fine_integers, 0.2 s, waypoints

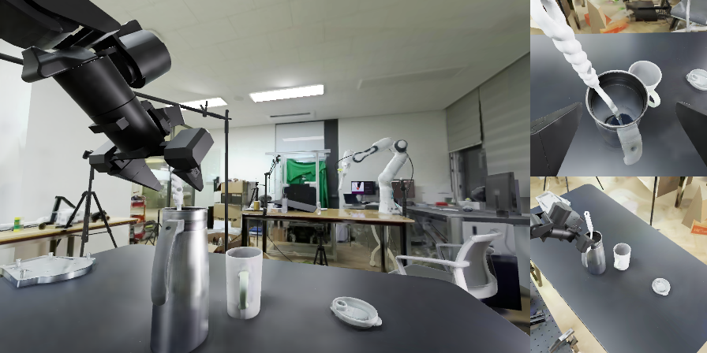R 354 -1 273, 76 6 -65, 9 -100 0, 86. Camera 108 -278 263, 91 41 8, 41 -91 1
35447,-92,27341,-28206,-1288,-13003,8558

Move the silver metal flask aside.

34808,330,23066,-27394,-3107,-12827,8600
